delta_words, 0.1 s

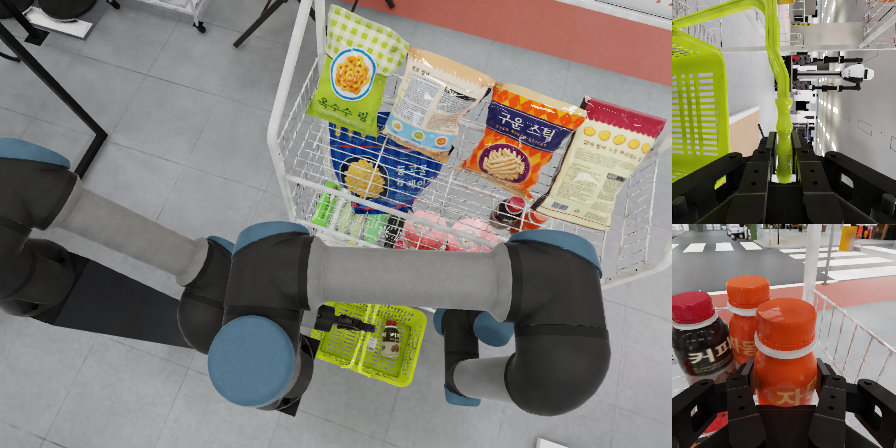R 486 1005 295, 56 37 74, 80 -1 -60, 48. L 94 1265 123, 97 12 -20, 11 -99 -2, 12. Camera 1710, 0 94 33, 100 0 0

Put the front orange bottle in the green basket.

R left 11 up 14 near 11 tipaway 0 close 40 L right 0 close 12
